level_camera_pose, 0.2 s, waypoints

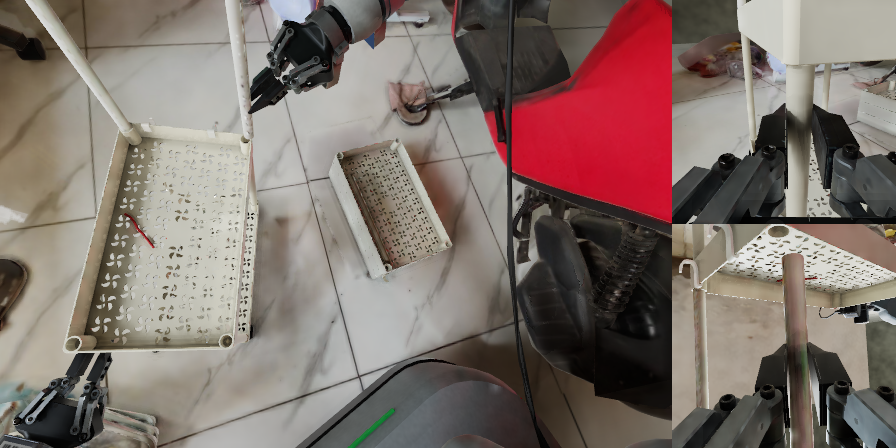R -46 358 290, -68 38 -62, 67 0 -74, 13. L -225 508 -11, 26 0 97, 97 -1 -26, 14. Camera 772, 18 93 33, 98 -19 0
R489589322432538438567500426013 L444627247526500597597499474014

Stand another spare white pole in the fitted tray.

R487591323432538438568500426000 L444627247526500597597499474000
